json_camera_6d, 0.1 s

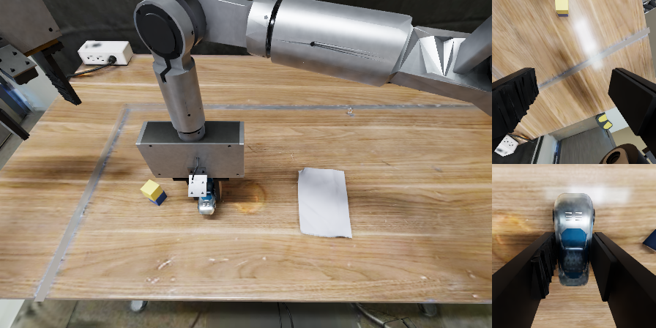R -74 51 451, 0 58 81, -100 0 0, 32. L -287 -76 332, -1 59 81, -49 70 -52, 72. Base. Head 0 54. Camera 437, 1 -59 -81
{"right": {"position": [-0.074, 0.051, 0.451], "rotation": [0.001, 0.812, -0.584, -1.000, -0.001, -0.003], "gripper": 0.032}, "left": {"position": [-0.287, -0.076, 0.332], "rotation": [0.871, 0.405, -0.279, -0.492, 0.701, -0.517], "gripper": 0.072}, "base": [0.000, 0.000, 0.000], "head": [-0.001, 0.949]}

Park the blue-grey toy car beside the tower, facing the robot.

{"right": {"position": [-0.074, 0.052, 0.452], "rotation": [0.002, 0.812, -0.584, -1.000, 0.000, -0.003], "gripper": 0.028}, "left": {"position": [-0.287, -0.076, 0.332], "rotation": [0.871, 0.405, -0.278, -0.491, 0.701, -0.517], "gripper": 0.072}, "base": [0.000, 0.000, -0.001], "head": [0.000, 0.951]}
